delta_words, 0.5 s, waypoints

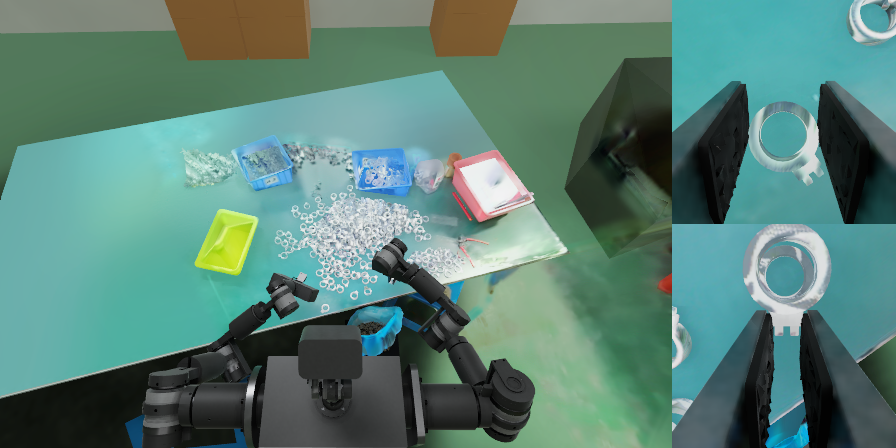R 188 1288 598, 5 100 9, 90 -1 -44, 9. L -150 1296 571, 18 91 38, 90 0 -43, 28. Camera 1338, -2 83 55, 100 2 0

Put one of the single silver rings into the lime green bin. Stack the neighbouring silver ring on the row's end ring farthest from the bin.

R right 2 down 2 near 1 tipaway 0 close 5 L left 119 up 39 away 112 tipaway 4 ccw 11 tipleft 5 close 5
